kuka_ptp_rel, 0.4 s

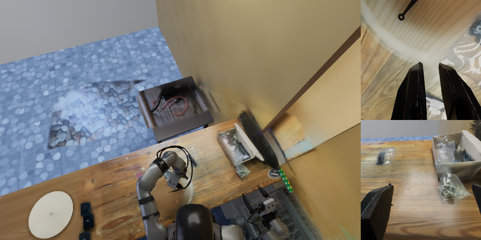R joints 15 -16 -72 -38 24 48 80, 169 -282 128, 89 38 -25, 38 -92 -5, 80. L joints -109 39 -97 25 19 -73 -45, 264 42 56, -6 -9 -99, 52 85 -11, 16. Camera 56 47 1041, 48 0 -88, -1 -100 0

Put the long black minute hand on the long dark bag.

L: PTP_REL {A1 6.61, A2 3.39, A3 13.45, A4 -19.04, A5 16.84, A6 -10.57, A7 2.73}
L: GRIP(15.8)
